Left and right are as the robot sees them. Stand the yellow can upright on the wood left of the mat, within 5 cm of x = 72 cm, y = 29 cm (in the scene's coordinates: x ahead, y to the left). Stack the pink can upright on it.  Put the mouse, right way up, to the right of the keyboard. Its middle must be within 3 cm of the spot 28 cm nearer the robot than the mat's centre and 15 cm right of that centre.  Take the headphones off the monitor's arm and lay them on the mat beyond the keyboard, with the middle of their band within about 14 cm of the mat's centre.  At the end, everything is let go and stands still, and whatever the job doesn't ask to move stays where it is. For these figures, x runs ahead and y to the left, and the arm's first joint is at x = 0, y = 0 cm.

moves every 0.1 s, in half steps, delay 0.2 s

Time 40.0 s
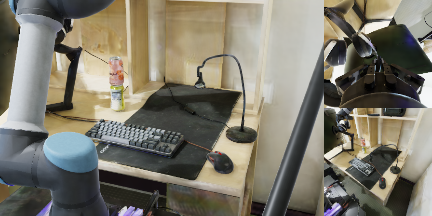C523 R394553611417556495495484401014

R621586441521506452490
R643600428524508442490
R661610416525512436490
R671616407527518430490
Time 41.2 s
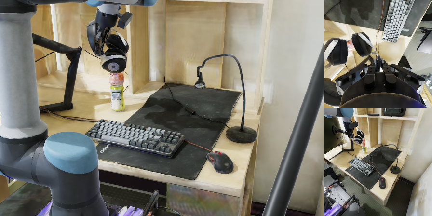C523 R444586582475594525478520405014

R530518473504508486490
R516510486502504492490
R508506492
R505504495
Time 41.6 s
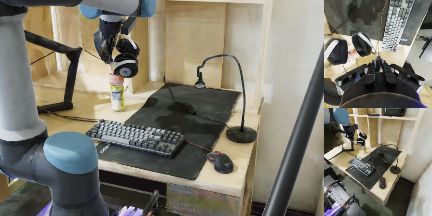C523 R450589577485595529475525406014

R503502497
hold
hold
R507506504501500498490
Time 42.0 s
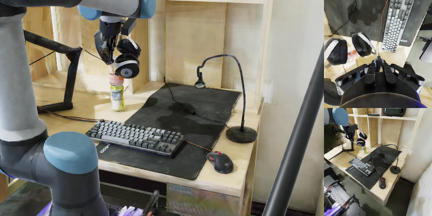C523 R450590576486595529475525407014

R523522514501498490490
R550546532499494479490
R580574550499492465490
R611604566496488451490
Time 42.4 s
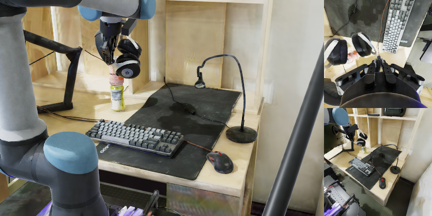C523 R453592578490595530476527407014

R634628579495486439490
R654646584492484428490
R667658581490484419490
R673662575488484414490
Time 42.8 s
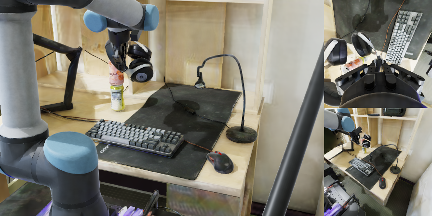C523 R466603585508595529486530406014

R670662561484486411490
R661656542480490410490
R645646524478492411490
R628634503477496415490
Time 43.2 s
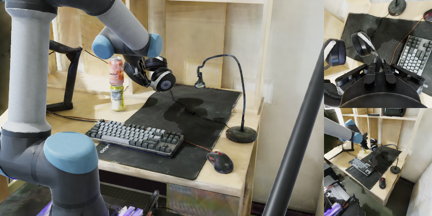C523 R488622594540588526502527404014

R605618484477500422490
R584602471477504430490
R564586463478506441490
R543570462482506452490
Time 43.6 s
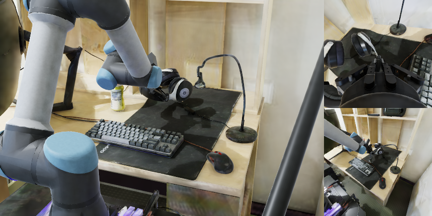C523 R504637594568571519511516402014

R527552468486504465490
R514536479491502479490
R503524488495500488490
R499516496495500495490
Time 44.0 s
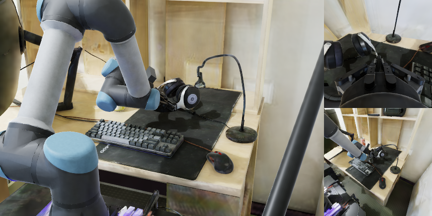C523 R510644590581557513510508401014

R496512499
R496510501
R496508501
R495506503
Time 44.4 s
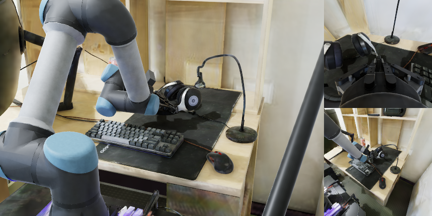C523 R510645589582555512510506401014

R497502503
hold
hold
hold
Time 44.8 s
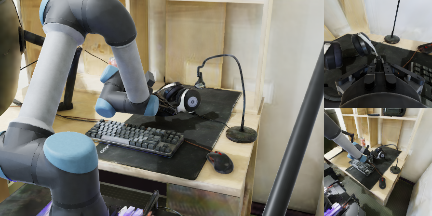C523 R509646589582555512511505401014

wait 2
R500506500
R500516500
R500524500
R502532501
R502534501
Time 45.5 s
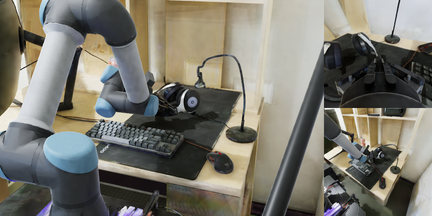C523 R509647589582556512511505401014

R502536501
R501530498
R501526498
R501518498
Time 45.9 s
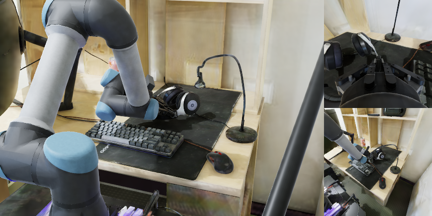C523 R509651589582556512511505401014

R502512499
R502508501
R502506501
R502504501502500499540
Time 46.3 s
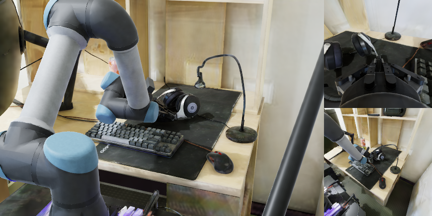C523 R509653589582556512511505401014

R502504501502500499540
R501502498500500500540
R501500498500500500540
R501500498500500500540
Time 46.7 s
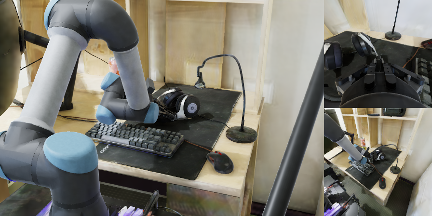C523 R509653589582555512511506401026

R501500498500500500540
R497490497500500500531
R491478496498500499531
R486468496498500499519
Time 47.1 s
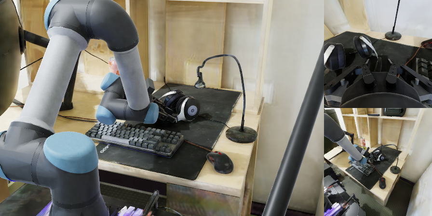C523 R509653589582555512511506401066

R485462496500500500505
R482458497
R480456497
R480454497498498499500
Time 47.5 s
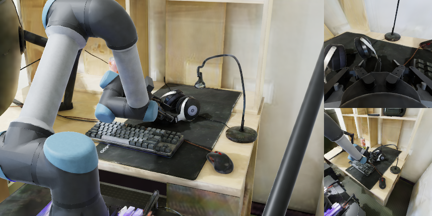C523 R508649589583555512511506401085

R482452497499496498500
R487452494496490493500
R491450494495484488500
R499452489491476481500
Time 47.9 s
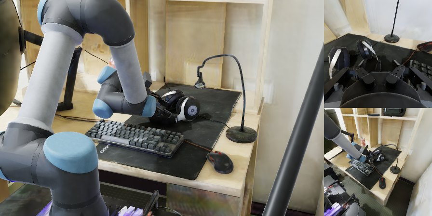C523 R507645588583555513511505401085

R505452489488468474500
R512454487487462470500
R519458484486458465500
R524464481484458465500
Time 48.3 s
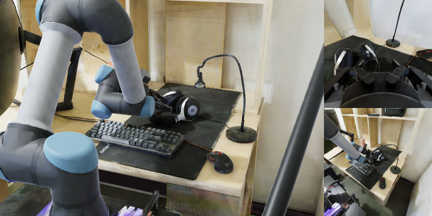C523 R507640587585549520522500403085

R525466482483456462500
R521476485487468472500
R513484489491478481500
R508492494495488488500
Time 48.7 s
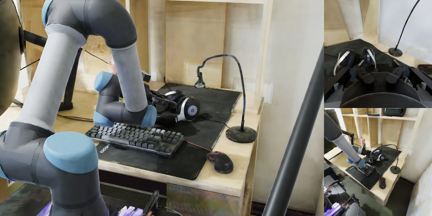C523 R510635586587537534540489409085

R503498497497494495500
hold
hold
R505502495496498501500
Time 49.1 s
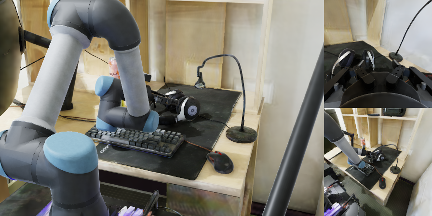C523 R510634585587534536543486411085

R521504489489496503500
R544508474476490506500
R569510456462484511500
R590514433450476516500
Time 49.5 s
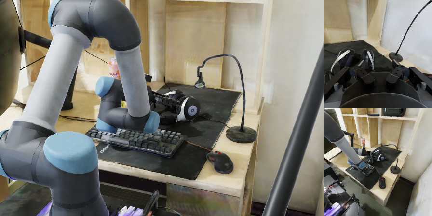C523 R513635584586537536545482412085

R601522407441468522500
R602528378435462528500
R591536352435454535500
R572540331437448541500
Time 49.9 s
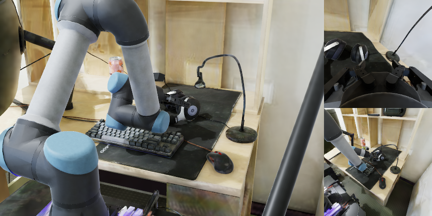C523 R523637576579549536555469422085

R542542317447444546500
R511540310456440548500
R479534314470440550500
R450526328485442548500
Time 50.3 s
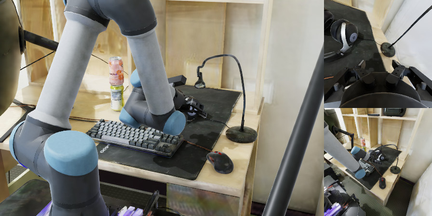C523 R532643555561571535575462446085

R431514347499444543500
R418504371509450537500
R415494397517458531500
R421488421521466524500
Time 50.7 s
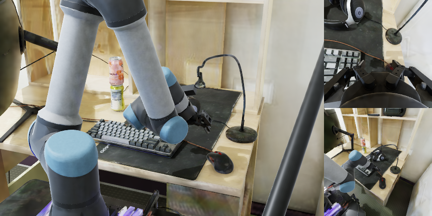C523 R526646534536583542592476469085

R432486445522474518500
R450486464518482511500
R466490479513490507500
R480494489507494504500
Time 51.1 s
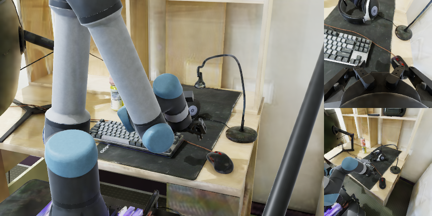C523 R517645525521582553597487482085

R491496494
R495498497
hold
R502500499
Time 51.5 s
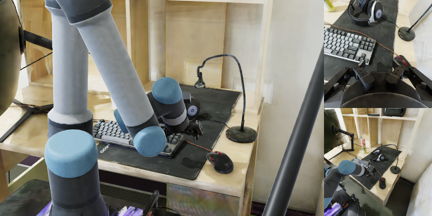C523 R515645524518581556598489484085

R517506498499494504500
R538514498498486506500
R562522494497474510500
R584526489501466513500
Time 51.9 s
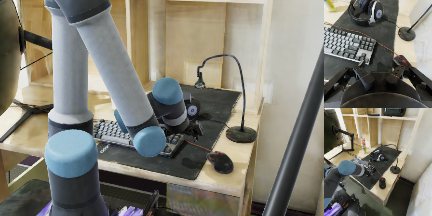C523 R516645524517581556598490485085

R600528483504458516500
R612524476510456517500
R620518470516454517500
R621512464521456514500
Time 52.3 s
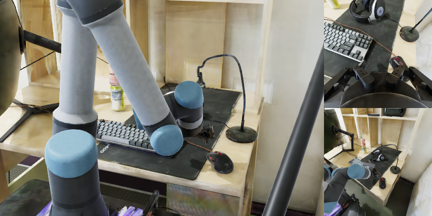C523 R526648522504582558600495500085

R616504460526460511500
R606498460527468509500
R590494464525474507500
R570494471521482506500
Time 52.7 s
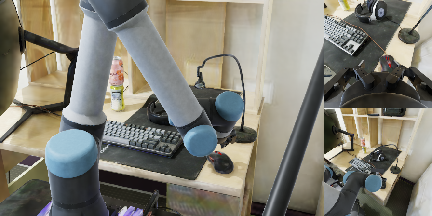C523 R540649518488576564598500518085

R546496481514490504500
R528498489508494502500
R516500494
R509500498
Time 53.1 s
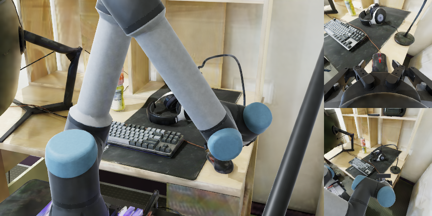C523 R547649515482570569597500525085

R504500499
hold
hold
hold
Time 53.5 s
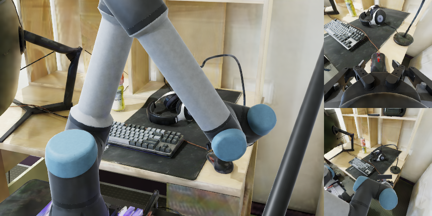C523 R548648514481570569597500526085

R498510506
R495520511500504500500
R494528515
R491534520
R491538520500504500500
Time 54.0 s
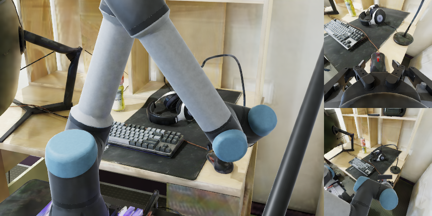C523 R548650515482570569597500525085

R491540520
R491542518
R492544516
R492544514
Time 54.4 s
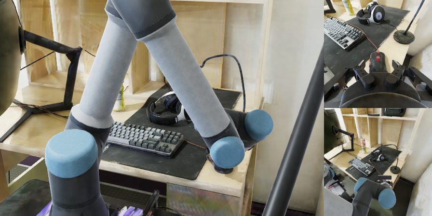C523 R548654517483570570597500523085

R491544512
R491534510
R492524508
R492514506
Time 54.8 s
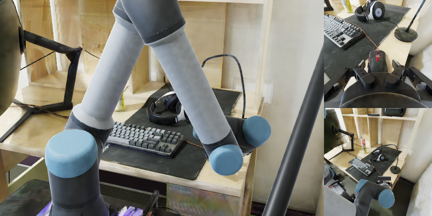C523 R548659518483570570597500523085

R495508505
R495504505
R495502503500500500460
R495502503500500500460
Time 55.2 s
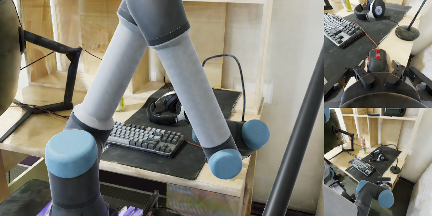C523 R547661518483570570597500523085

R498502501500500500460
hold
R500500500500500500460
R500500500500500500460
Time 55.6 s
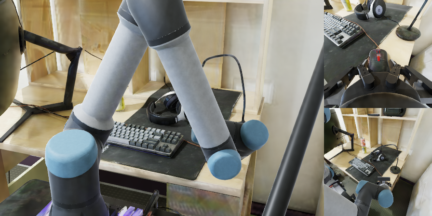C523 R547662519483570570597500523060

R500492500500500500460
R498482499500500500460
R496472501
R491466504
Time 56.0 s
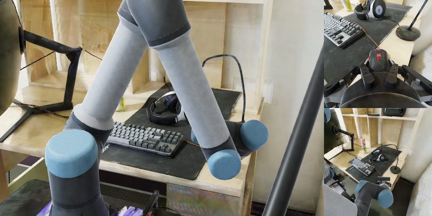C523 R547661519483570570597500523060

R486462505
R483462508
R480462507
R479464509
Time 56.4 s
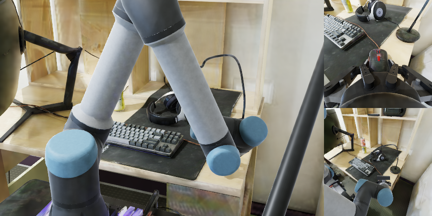C523 R545658519483570570597501523060

R483472508
R488480505
R495486503
R498490501
